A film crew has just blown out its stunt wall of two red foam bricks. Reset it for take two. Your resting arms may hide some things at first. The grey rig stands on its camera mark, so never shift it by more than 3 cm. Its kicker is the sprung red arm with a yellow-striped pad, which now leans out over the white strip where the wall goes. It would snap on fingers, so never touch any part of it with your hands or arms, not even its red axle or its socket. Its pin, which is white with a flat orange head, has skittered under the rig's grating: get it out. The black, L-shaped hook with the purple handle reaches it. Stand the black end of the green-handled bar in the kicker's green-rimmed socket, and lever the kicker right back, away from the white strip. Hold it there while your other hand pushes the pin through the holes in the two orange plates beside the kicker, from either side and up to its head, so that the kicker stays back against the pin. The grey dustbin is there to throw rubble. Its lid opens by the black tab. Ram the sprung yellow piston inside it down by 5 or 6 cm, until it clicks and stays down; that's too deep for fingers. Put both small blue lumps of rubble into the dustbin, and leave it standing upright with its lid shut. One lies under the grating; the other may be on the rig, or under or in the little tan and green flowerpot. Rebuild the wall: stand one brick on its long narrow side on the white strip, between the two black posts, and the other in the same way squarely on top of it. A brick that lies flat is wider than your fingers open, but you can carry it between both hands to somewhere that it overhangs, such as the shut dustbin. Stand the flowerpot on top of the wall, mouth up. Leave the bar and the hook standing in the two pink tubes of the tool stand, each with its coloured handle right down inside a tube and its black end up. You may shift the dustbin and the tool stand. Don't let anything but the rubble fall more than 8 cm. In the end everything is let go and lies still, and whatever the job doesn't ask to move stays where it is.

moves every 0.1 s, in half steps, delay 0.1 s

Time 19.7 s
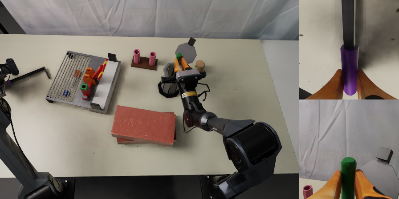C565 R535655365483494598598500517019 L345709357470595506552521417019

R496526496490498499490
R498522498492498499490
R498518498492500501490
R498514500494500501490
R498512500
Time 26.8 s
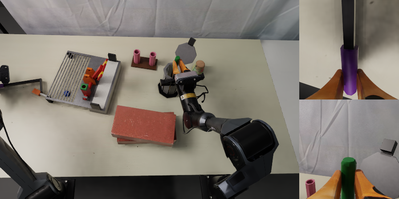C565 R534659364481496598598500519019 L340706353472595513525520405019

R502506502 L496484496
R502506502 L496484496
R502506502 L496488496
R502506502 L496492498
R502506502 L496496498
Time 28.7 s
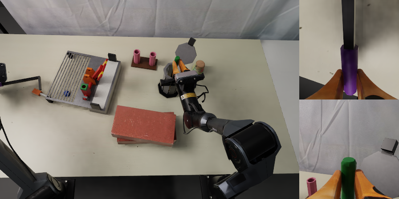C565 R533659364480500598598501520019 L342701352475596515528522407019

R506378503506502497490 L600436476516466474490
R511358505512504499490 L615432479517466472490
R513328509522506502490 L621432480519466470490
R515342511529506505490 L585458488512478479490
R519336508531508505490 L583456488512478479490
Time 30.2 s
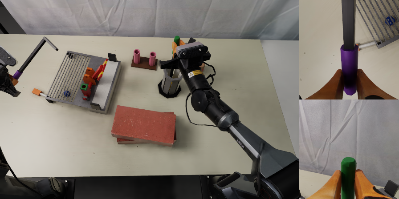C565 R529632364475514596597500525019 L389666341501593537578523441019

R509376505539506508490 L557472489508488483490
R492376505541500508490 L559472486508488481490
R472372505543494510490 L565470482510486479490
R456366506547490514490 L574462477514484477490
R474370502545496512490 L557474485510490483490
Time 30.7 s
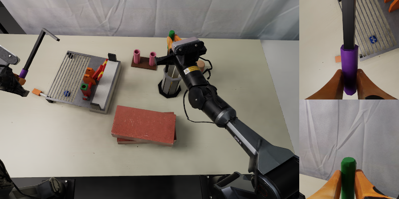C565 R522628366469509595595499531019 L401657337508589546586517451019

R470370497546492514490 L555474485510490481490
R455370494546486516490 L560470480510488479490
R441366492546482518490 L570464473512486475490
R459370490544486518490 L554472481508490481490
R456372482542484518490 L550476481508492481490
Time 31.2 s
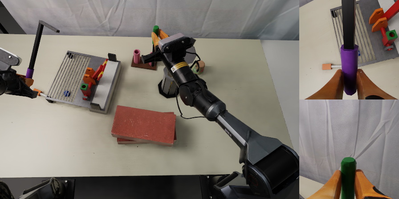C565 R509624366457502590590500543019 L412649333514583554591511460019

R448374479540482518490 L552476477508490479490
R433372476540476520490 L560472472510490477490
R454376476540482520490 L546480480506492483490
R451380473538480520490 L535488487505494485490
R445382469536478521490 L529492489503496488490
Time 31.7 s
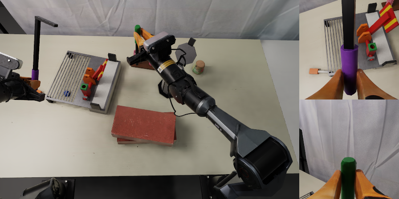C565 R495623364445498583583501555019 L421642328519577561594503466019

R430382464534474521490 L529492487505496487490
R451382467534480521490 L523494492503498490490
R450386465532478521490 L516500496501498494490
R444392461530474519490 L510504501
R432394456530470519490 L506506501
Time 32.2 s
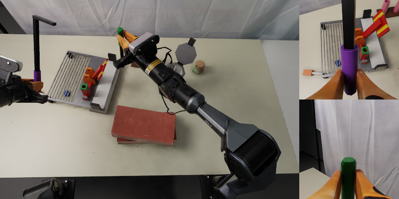C565 R482623361434497575575502566019 L425640326522574563595499468019

R450392463530476521490 L504506504
R448398459528476519490 L504506504
R442402455526474520490 L502504504
R431406452524470520490 L500502504
R452404458524476520490
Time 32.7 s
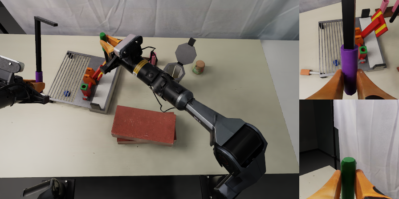C565 R469625357424499565565503576019 L426641326523575563595498468019

R450412457522476518490
R442418455520472518490
R425426449516468517490
R441418449514472521490
R439428448512472519490
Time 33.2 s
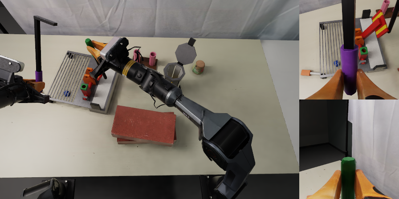C565 R458631355417503556556499583019 L425640326522574563595499468019

R437434448512470519490
R439436452512472517490
R452436460515474515490
R465428469518478516490
R474424476518482516490
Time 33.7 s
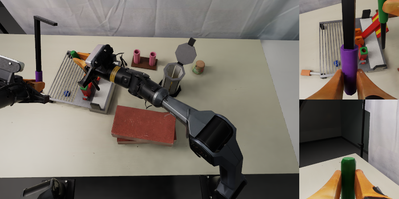C565 R447639350412510546547503588019 L425640326522574563595498468019

R478420476520482518490
R481414474520484518490
R488410475520484520490
R492408475520484520490
R492410475520486522490
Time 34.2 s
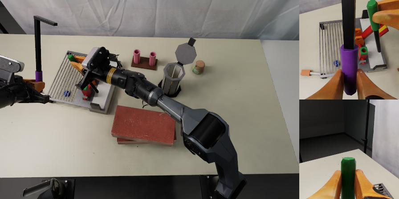C565 R443644349411513544544503590019 L425640326522574563595498468019

R492410475520486522490
R492412475520486522490
R494408476520486522490
R496404476518486522490
R496400476518486524490
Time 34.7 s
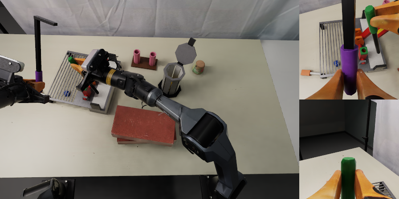C565 R443647349411514543544503590019 L425640326522574563595498468019

R496398476518486524490
R496398476520486524490
R496400478518488524490
R498408480518488520490
R500424484514492517490
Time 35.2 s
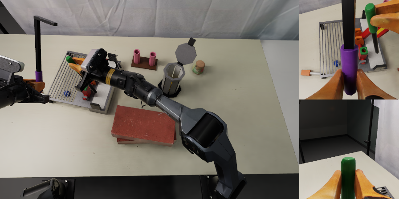C565 R442642348409509541541502591019 L425640326522574563595498468019

R503448490509494511490
R501478494505496506490
hold
R500504500
R500506500
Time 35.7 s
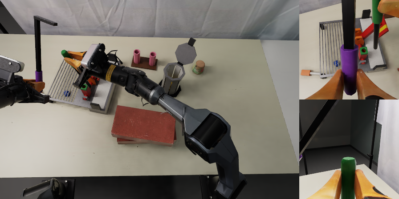C565 R442634346408500538538500592019 L425640326522574563595498468019

R500506500
R500506502
R498504500
R500504500
R500504500
R500504500
hold
R500506500503500506490
R502508500505500512490
R504508500508500521490
R504510500511502529490
R504510500511502527490
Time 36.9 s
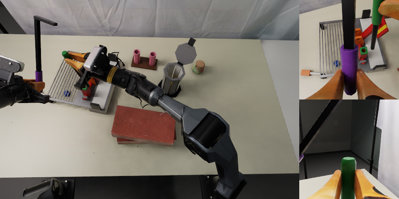C565 R442634346408493538538499593019 L425640326522574563595498468019

R504508500508502523490
R500502496505500514490
R497500494503498508490
R497500494
R495502494
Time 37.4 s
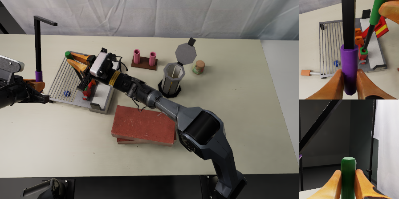C565 R443635347410480538539500592019 L425640326522574563595498468019

R495502494
R496504496
R496504496
R498502496
hold
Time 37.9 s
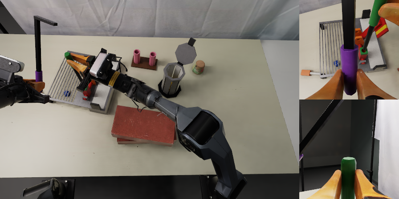C565 R443636346409480537538500592019 L425640326522574563595498468019

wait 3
R502498502
R502494504502500498490
R502494504
R502494504
R502500504
R502508504
R502512504
R502516504
R502516504
R503520506
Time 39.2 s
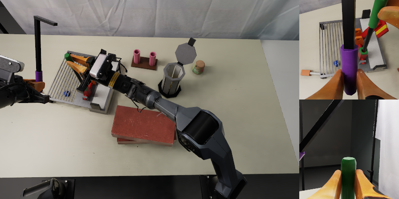C565 R442637346409480537538499593019 L425640326522574563595498468019

R503520506
R503516506
R503510506
R505508506
R505504506
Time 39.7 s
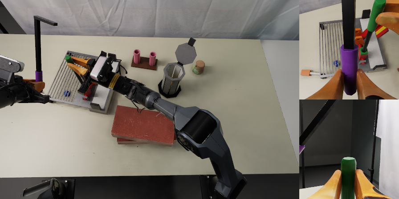C565 R442639346409480536537499593019 L425640326522574563595498468019

R505504506
R505504506
R503504506
R503504506
R502502504
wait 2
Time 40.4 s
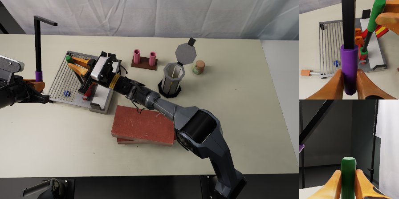C565 R442640346409480536537499593019 L425640326522574563595498468019

R502512502 L485512507496502504490
R500522504 L469524517493502511490
R500528502 L450538523492504517490
R500530502 L432542527490504523490
R500526502 L424542527490506525490
R500522500 L418542524489508527490
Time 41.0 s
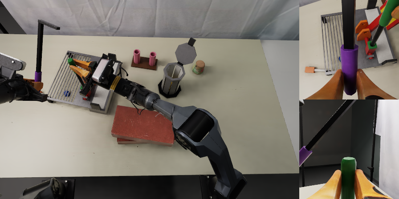C565 R443644346409480537537500593019 L419648330520579557594502465019

R498522500 L416540520489508527490
R498522500 L413540518489510527490
R498516500 L435526512492508521490
R500510500502500500523 L434526508490508523490
R500504500502500500523 L426528507488510523490
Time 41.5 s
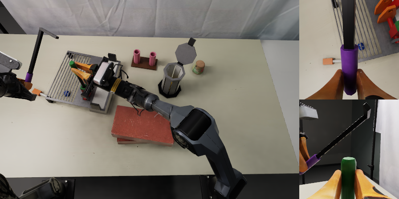C565 R443647346409480537537500593021 L406657334512586549590512458019

R500502500502500500517 L414532508487512527490
R496504496 L432524504490510521490
R505508489 L432524502490510521490
R517510486 L424526503488510521490
R527512483 L412532504484512526490
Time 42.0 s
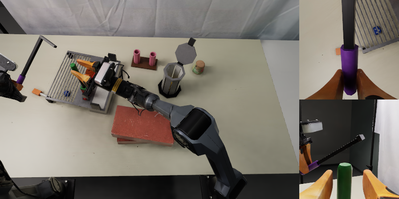C565 R444648347409480537538499593040 L393664335504591541585519450019

R523500488 L432524502488510521490
R527492487500500502500 L432524500488510521490
R531492485 L426528503486510521490
R537496482498502502500 L414536504484512524490
R527496487 L432526500488508519490
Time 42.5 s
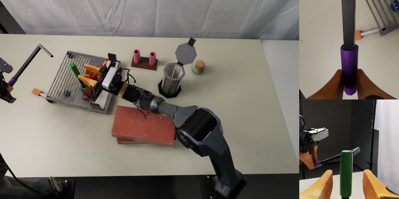C565 R450651344409481537538500592040 L380672337496594532578523441019

R521494488496504502500 L434528500488510519490
R521494488492506503500 L430532503486512519490
R523494486488508503500 L420540506482514522490
R513494487492504505500 L436530500486510517490
R508494483488506505500 L438532500486510517490
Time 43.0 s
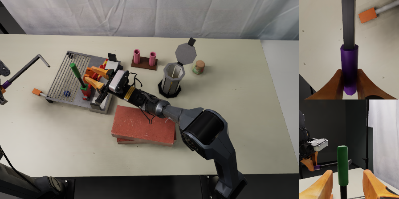C565 R455652343411483542542504591040 L369680338489596525570525433019

R506494479484508505500 L432536502486512519490
R508496479480510504500 L424546505484514524490
R504496484484508504500 L440534500488510517490
R502502482482508502500 L442536500486512517490
R502506480476508502500 L438542502484514518490
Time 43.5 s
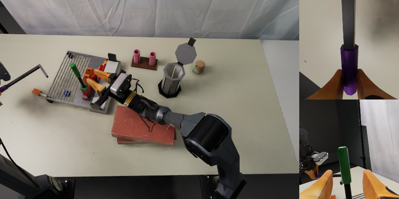C565 R457651340415484550548515586040 L357691340481597515561524425019

R502508476474510502500 L434548504484516520490
R499508466466512505500 L438558504484514520490
R496510458463512508500 L442562504486514517490
R494512454459512510500 L458554504491512513490
R494512454457514512500 L474544504495510511490
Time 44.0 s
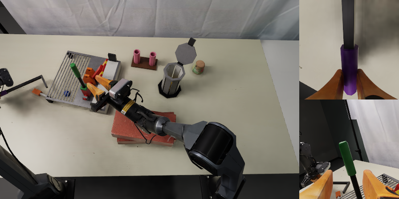C565 R458652335421491561555532577040 L348705342474596508551521417019

R496512454457514510500 L491524515497510508490
R498512454455516510500 L504514522499512506490
R498514454459516510500 L524504538498518504490
R500516456461516508500 L535496555498526504490
R503516466468512505500 L546492566498530504490
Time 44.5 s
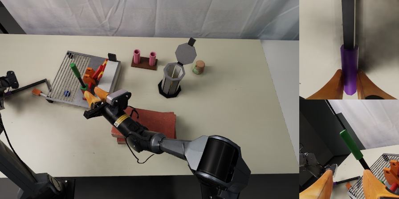C565 R458654327430504571560557556040 L349711346472595510544522413019

R501512472476510502500 L553494567498530504490
R500506480484504502500 L543496548496522502490
R496500484492500501500 L543496546496522500490
R493494489 L545496548496524500490
R491494489 L538496539496520500490
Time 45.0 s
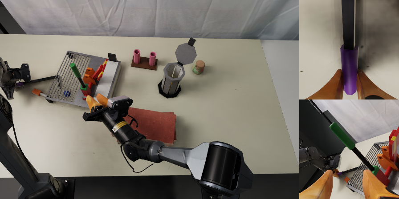C565 R459657324436512576563565543040 L358711359472595515527523407019

R491492489 L544494544496520502490
R491492487 L549494550496522502490
R491494489 L535494535498516500490
R493496493 L531494527498514500490
R496496496 L527494526496514500490
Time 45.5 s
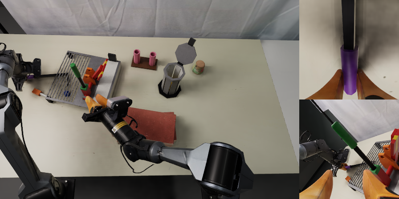C565 R459656323435512575562565543040 L367711369475595519514523404019

L519492512496510502490
L520494500496510502490
L518496476498508500490
L516496456498510502490
L515492446498510502490
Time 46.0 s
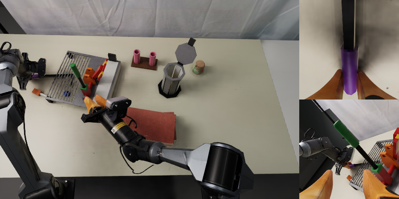C565 R458656322435512575562565544040 L371711371477595519509522403019

L513492445500510502490
L504492453500508502490
L497490464500506502490
L480490478
L465488487
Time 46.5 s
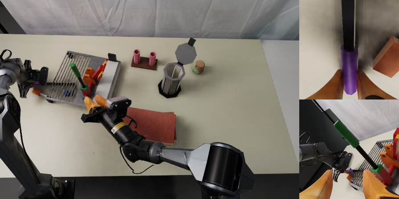C565 R458656322435512575562565544040 L375712362478595521501522402019

L437488494500498504490
L415486498500496504490
L433490496
L431492493
L425494493496496500490
